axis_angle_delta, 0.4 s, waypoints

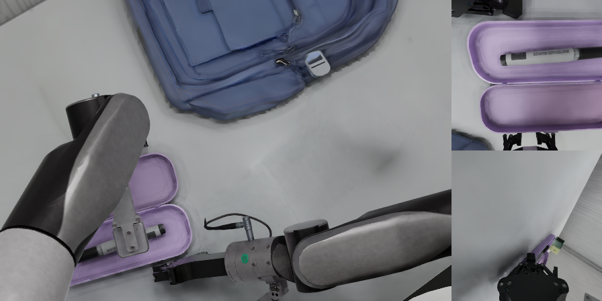R 328 48 18, 49 66 -57, 4 63 77, 0. L 521 -12 23, 22 -8 -97, 38 92 1, 28. Camera 184 38 980, 23 -18 -96, -62 -79 0

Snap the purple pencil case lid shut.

right position: 0.0 0.0 0.0; rotation: 0.05 -0.71 0.71 0.1
left position: -0.5 0.1 -0.1; rotation: -0.58 0.73 0.36 0.5; gripper: 2.9
